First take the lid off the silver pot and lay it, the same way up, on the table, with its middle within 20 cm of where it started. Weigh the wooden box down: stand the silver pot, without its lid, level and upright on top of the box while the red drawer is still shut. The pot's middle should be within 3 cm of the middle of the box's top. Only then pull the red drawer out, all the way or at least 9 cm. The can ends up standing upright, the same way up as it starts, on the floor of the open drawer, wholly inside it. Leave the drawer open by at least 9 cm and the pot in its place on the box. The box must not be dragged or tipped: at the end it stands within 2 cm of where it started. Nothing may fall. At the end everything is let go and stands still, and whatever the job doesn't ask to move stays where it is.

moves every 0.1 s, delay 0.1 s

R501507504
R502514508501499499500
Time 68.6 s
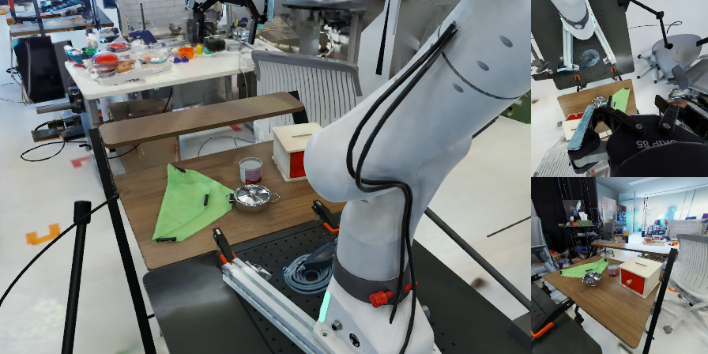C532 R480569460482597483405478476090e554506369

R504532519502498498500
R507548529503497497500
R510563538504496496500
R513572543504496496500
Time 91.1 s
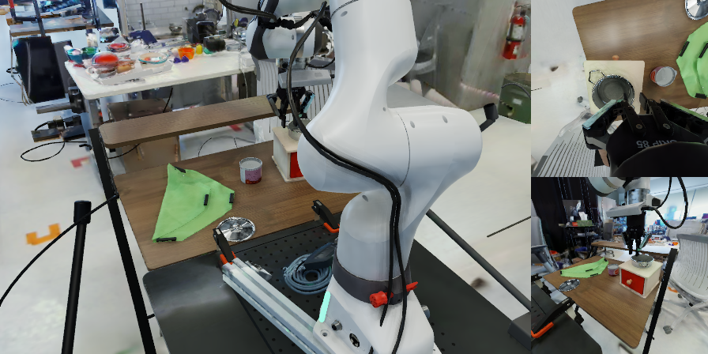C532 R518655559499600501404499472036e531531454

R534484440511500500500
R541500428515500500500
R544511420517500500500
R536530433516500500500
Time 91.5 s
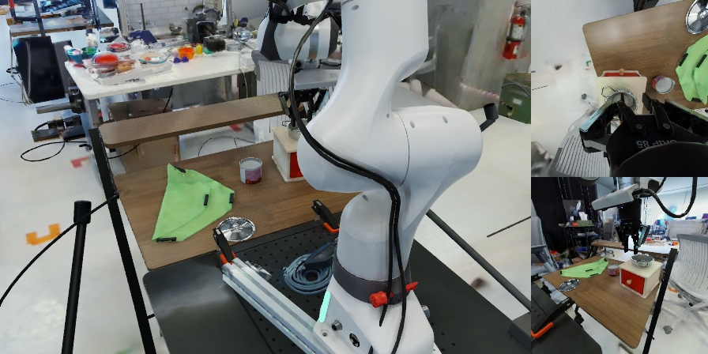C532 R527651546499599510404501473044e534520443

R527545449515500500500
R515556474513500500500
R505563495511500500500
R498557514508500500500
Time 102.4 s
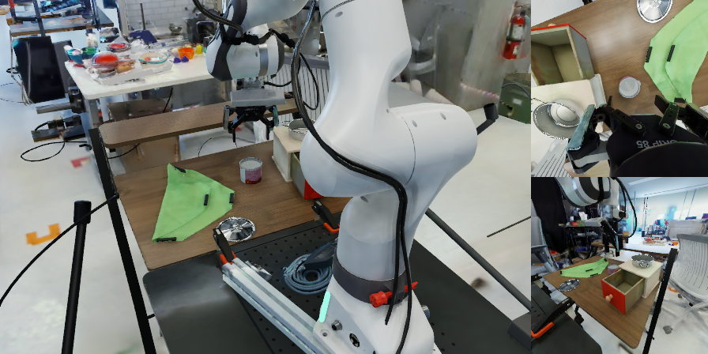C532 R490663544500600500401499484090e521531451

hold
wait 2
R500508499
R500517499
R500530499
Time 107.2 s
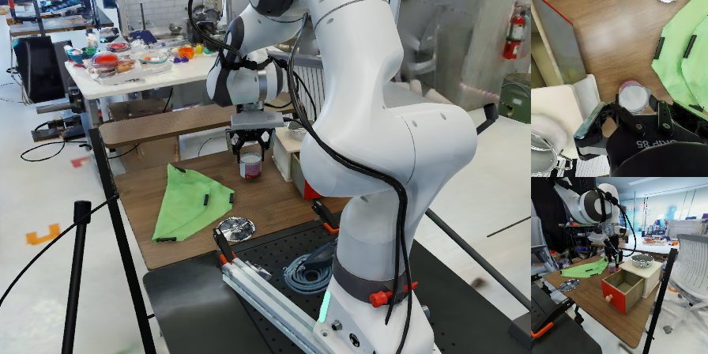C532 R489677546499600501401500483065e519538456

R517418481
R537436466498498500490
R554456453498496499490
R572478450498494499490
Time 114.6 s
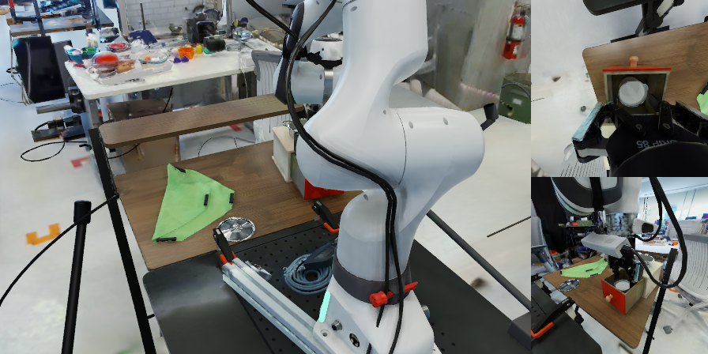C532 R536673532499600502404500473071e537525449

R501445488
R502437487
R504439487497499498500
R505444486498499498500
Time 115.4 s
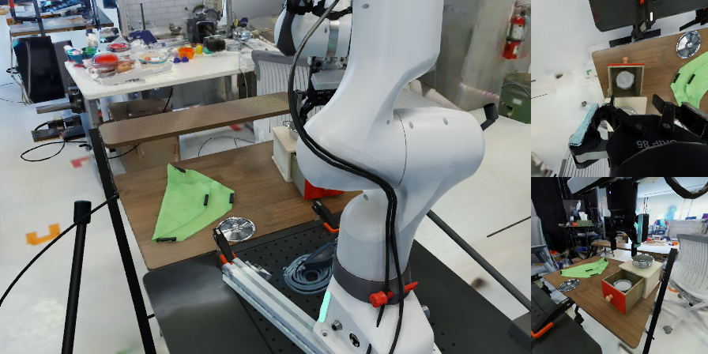C532 R535645532496600502404497473086e539513433

R507497489497500496500
R507499490497500496500
R507498491497500496500
R507498491497500496500
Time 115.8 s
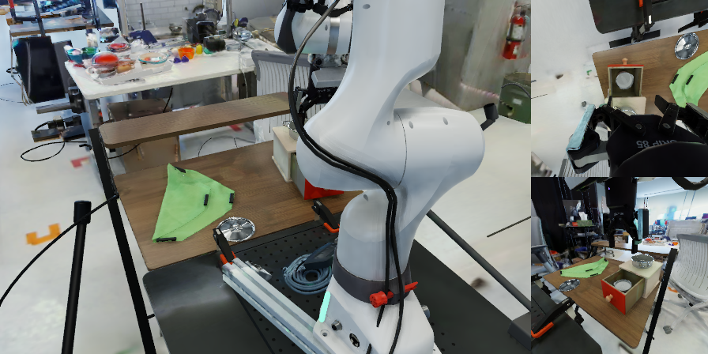C532 R535645532497600502404497472090e539512432

R505497493498501497500
R502497495
R501498497
R500499498
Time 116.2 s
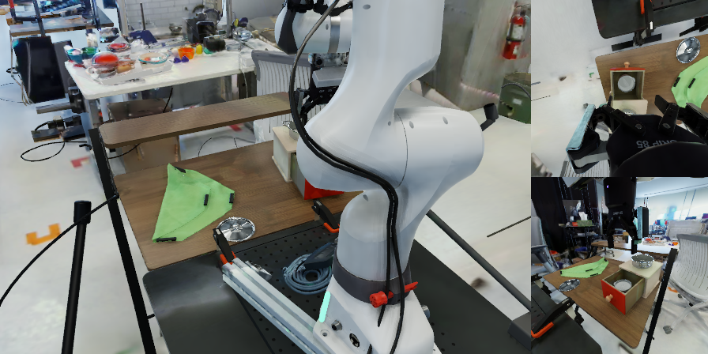C532 R536644530500600500404500472090e539512432

hold
hold
hold
hold
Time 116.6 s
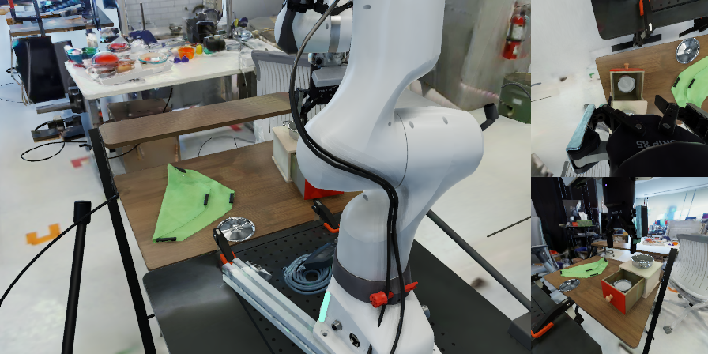C532 R536644529500600500404500473090e539512431

hold
hold
hold
hold
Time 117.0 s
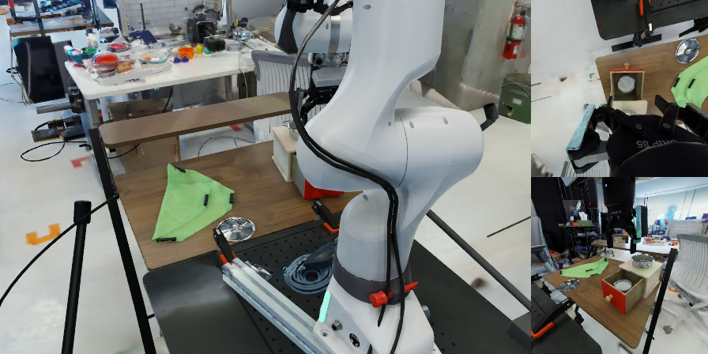C532 R536644529500600500404500473090e539512431

hold
hold
hold
hold
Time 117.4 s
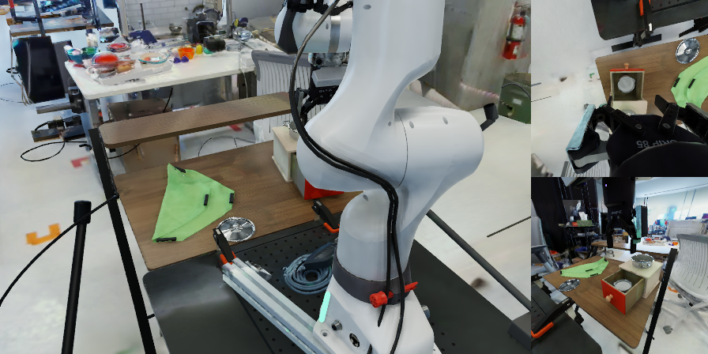C532 R536644529500600500404500473090e539512431

hold
hold
hold
hold
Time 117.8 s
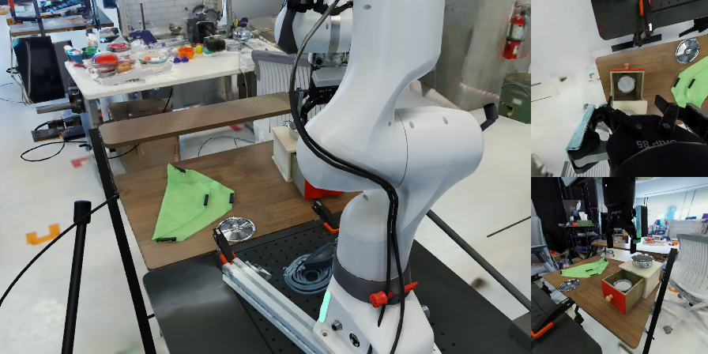C532 R536644529500600500404500473090e539512431

done
